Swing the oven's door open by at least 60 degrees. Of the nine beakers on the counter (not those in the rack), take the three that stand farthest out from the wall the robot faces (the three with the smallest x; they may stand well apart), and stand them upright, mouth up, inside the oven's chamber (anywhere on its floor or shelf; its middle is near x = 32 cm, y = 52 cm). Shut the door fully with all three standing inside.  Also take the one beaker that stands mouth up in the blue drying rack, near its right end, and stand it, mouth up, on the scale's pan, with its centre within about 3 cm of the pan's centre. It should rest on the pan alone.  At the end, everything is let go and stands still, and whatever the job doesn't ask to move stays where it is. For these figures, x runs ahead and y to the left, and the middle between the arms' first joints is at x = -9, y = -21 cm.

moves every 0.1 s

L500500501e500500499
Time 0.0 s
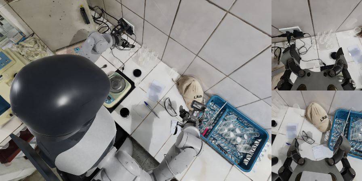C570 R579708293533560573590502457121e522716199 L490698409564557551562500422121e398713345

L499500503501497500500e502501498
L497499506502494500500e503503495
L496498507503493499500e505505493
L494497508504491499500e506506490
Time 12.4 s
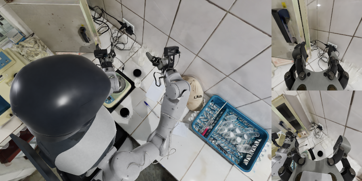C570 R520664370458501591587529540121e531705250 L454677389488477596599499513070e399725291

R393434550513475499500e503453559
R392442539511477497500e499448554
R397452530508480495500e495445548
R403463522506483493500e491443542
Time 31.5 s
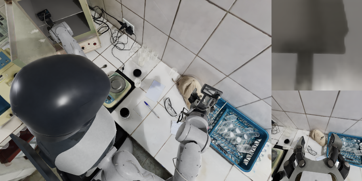C570 R580664304546537581587499451083e545688194 L364697432448557564577498564059e433705336

hold
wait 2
L506499492501500501500
L513497484502500502500
L517496479504500503500
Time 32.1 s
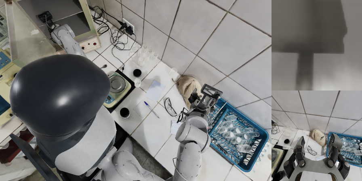C570 R580664304546537581587499451083e545688194 L367697429447555565577498564059e435706333

L519496478504500503500
L521494480505501505500
L522490483507502506500e489519465
L524489485508503506506e480523466
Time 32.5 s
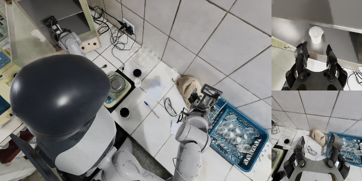C570 R580664304546537581587499451083e545688194 L376693420445545570578497563060e436711317

L523487487508503508506
L515492492505502505500
L513494494504502503500e480513488
L512491493505502504500e473517489
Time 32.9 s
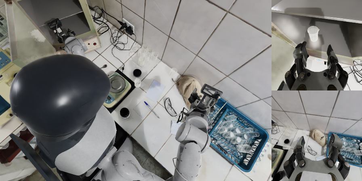C570 R580664304546537581587499451083e545688194 L382690417444537574579497561065e431716309

L513491494505503505500
L510494494504501504500
L508496495503501503506e478510497
L507497496502501502506e471512502
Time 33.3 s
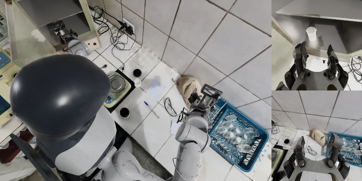C570 R580664304546537581587499451083e545688194 L387687415444529577581498559068e423720305

L505494497502501503500
L506495497502501502500
L506496497503501502500e481506501
L506496497503501502500e477507502
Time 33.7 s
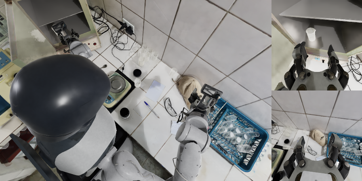C570 R580664304546537581587499451083e545688194 L389686414444525579581498558070e417722305

L503496498
L501498499
hold
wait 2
L510502504499503500500e500500501
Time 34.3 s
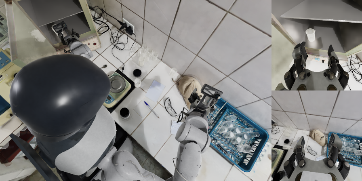C570 R580664304546537581587499451083e545688194 L390685413445524580582498557070e415723305

L539511515497511499500e502499503
L578522526495522498500e505498506
L614529527493531498500e506498508
L639536517491536498500e508497511
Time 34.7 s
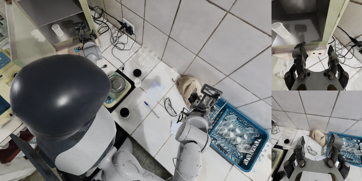C570 R580664304546537581587499451083e545688194 L427695423476533591596499526070e416723307

L654541500490540499500e509496512
L655546479489541501500e509496512
L643548460488538502500e508496512
L623548449489534504500e508496511
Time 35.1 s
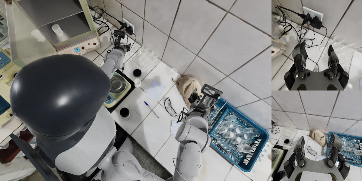C570 R580664304546537581587499451083e545688194 L488715412526549583596498471070e419721312

L596543447491529504500e507496509
L567535454493522504500e504497506
L537521472496512503500e503498504
L515507490499505501500e502499503
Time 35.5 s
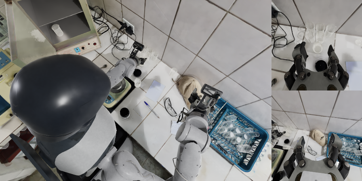C570 R580664304546537581587499451083e545688194 L512728396544557569585498447070e421720314

L504500499
hold
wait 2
L501509502
L501519503
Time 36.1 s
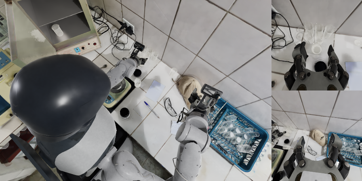C570 R580664304546537581587499451083e545688194 L513729397546556569584498446070e420720314

L499526503
L499524503e492502507
L499519502e492501509
L500512502
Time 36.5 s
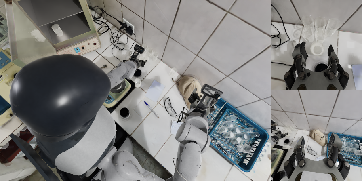C570 R580664304546537581587499451083e545688194 L513738398545557569584498446070e418721316

L501508501
L500508501
L500509501
L499510501
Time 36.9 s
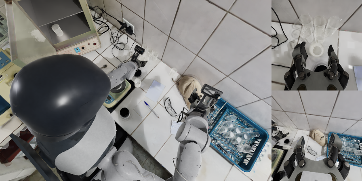C570 R580664304546537581587499451083e545688194 L514740398545556569584498446070e418721316

L499510501e496500506
L499510501e496500507
L500505501
L500502500500499500460
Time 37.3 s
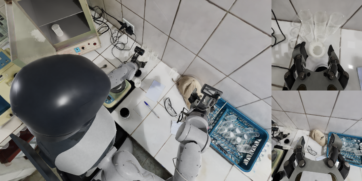C570 R580664304546537581587499451083e545688194 L514743399545557569584498446064e416721317

L500500500500499500460
L501500500500500500460
L501500500500500500460
L500500500500500500460
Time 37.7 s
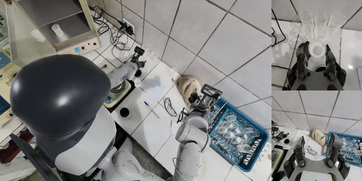C570 R580664304546537581587499451083e545688194 L514743399545557569585498447049e417721317

L500500499500500500460
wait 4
L499486498
L498472497
L496454497
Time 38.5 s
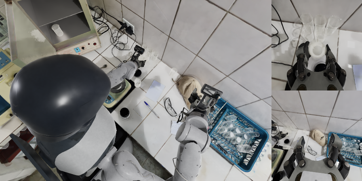C570 R580664304546537581587499451083e545688194 L513737397544558568585499447049e417721318

L493445497501498499490
L484451501504494498490
L476463504505490498490
L470478505504488499490
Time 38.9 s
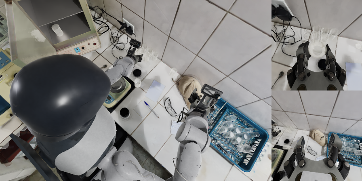C570 R580664304546537581587499451083e545688194 L505719398537554576590499457049e417721319

L469484506504488499490
L468488506504488499490
L468488506504488499490
L468488505504488500490e504503479
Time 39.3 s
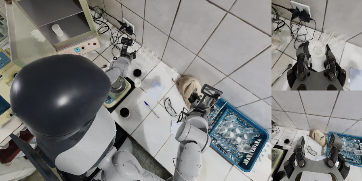C570 R580664304546537581587499451083e545688194 L491713401523548585596501474049e416722316

L467488506504487499490e507502474
L468490505503487498490
L467489506503487499490
L468488506503487499490
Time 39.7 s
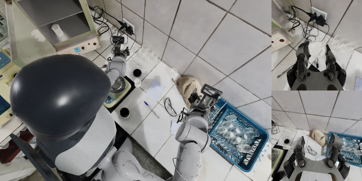C570 R580664304546537581587499451083e545688194 L477707403506543590600501493049e417722309

L468487506504487499490e509498482
L467489506503488499490e509498480
L467492505502489499490
L465491506502490499490
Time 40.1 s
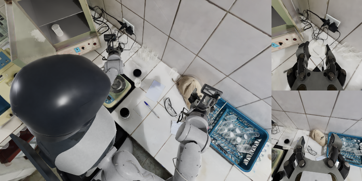C570 R580664304546537581587499451083e545688194 L464702406491538592600499510049e419722304

L466492506501491499490
L465492506501491500490e501499493
L465493505501492500490e500500494
L465495504500493500490
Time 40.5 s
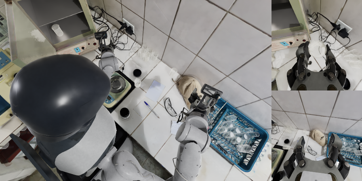C570 R580664304546537581587499451083e545688194 L451699408482537591598498520049e419722302

L464495505500493500490
L463495506500493500490
L463495505500494500490
L463494505500494500490
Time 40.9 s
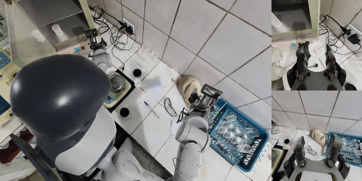C570 R580664304546537581587499451083e545688194 L435697410473537589595498530049e417722303

L464495505499494500490e502499498
L464495505499494500490e504499498
L465495505500493500490
L465493505500493500490
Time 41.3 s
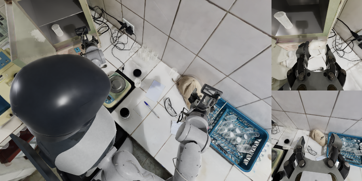C570 R580664304546537581587499451083e545688194 L420695411465538585592499539049e417722303

L464493505500494500490
L464492505500494499490
L464493505500494500490e506498505
L465494509499494499490e510496509
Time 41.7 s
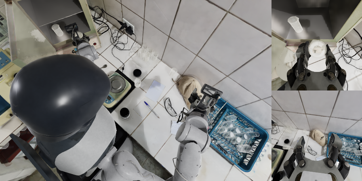C570 R580664304546537581587499451083e545688194 L408693413458538582589499545049e417723306

L466497512498494498490
L469497518496494497490
L472500522494495496490e518489531
L475500526494496495490e523484533
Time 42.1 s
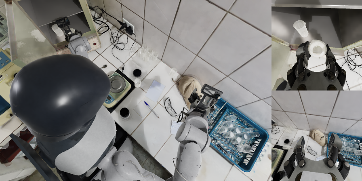C570 R580664304546537581587499451083e545688194 L394692421454546576585499552049e422719317

L479503528493497494490
L480503528493498495490
L481501526495498496490e517479531
L486500518497498498490e523480518
